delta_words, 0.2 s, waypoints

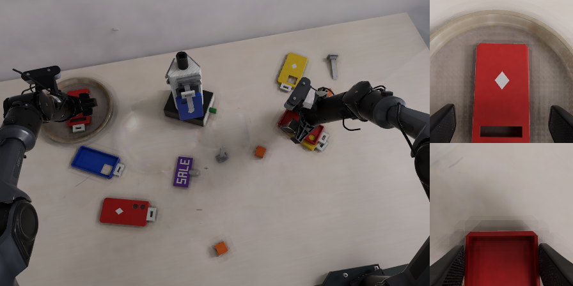R 199 738 373, -43 86 26, 52 0 86, 59. L -374 712 394, -9 87 48, 98 0 19, 80. Camera 764, 0 92 38, 100 0 0

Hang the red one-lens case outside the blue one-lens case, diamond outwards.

R up 25 tipaway 0 close 41 L right 10 up 30 near 7 tipaway 4 cw 3 tipleft 4 open 1
